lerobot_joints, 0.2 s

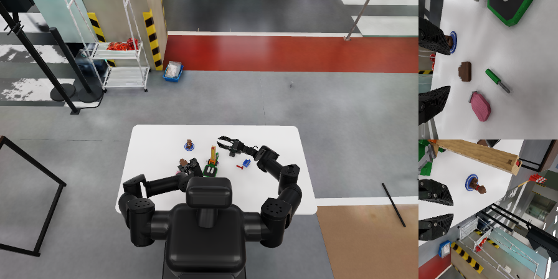R joints -58 -35 89 -54 -35 -30 16, 615 -64 123, 52 79 -32, 81 -35 47, 17. L joints -43 32 -81 -101 -90 16 -90, 486 146 59, 60 36 -71, -52 85 -1, 59. Camera -189 -4 1384, 54 0 -84, 1 -100 1
{"right_j1.pos": -58.1, "right_j2.pos": -34.7, "right_j3.pos": 89.0, "right_j4.pos": -53.8, "right_j5.pos": -35.5, "right_j6.pos": -29.9, "right_j7.pos": 16.3, "right_grip.pos": 18, "left_j1.pos": -43.2, "left_j2.pos": 31.7, "left_j3.pos": -81.4, "left_j4.pos": -100.7, "left_j5.pos": -90.0, "left_j6.pos": 15.6, "left_j7.pos": -90.4, "left_grip.pos": 62}

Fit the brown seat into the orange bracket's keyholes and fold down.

{"right_j1.pos": -58.1, "right_j2.pos": -34.7, "right_j3.pos": 89.0, "right_j4.pos": -53.8, "right_j5.pos": -35.5, "right_j6.pos": -29.9, "right_j7.pos": 16.3, "right_grip.pos": 17, "left_j1.pos": -43.1, "left_j2.pos": 31.3, "left_j3.pos": -81.2, "left_j4.pos": -98.2, "left_j5.pos": -89.1, "left_j6.pos": 15.5, "left_j7.pos": -88.7, "left_grip.pos": 63}
